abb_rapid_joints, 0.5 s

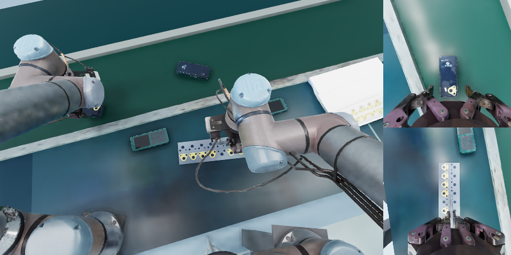R joints 103 -93 136 -133 -89 93, 325 -88 59, 0 0 -100, 98 19 0, 9. L joints 91 -80 127 -138 -89 92, 440 448 30, 0 0 -100, 100 -2 0, 88. Camera 74 -1 748, 39 6 -92, 8 -100 -3
T_ROB_R: MoveAbsJ [103.4,-92.6,135.5,-133.0,-89.4,93.3], vmax, fine, tool0;
T_ROB_R: g_MoveTo 9.2;
T_ROB_L: MoveAbsJ [90.9,-79.7,127.2,-138.0,-89.3,92.5], vmax, fine, tool0;
T_ROB_L: g_MoveTo 87.6;

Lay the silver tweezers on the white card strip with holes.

T_ROB_R: MoveAbsJ [103.6,-91.5,135.4,-134.1,-89.4,93.8], vmax, fine, tool0;
T_ROB_R: g_MoveTo 0.0;
T_ROB_L: MoveAbsJ [91.2,-79.2,127.3,-138.4,-89.3,91.8], vmax, fine, tool0;
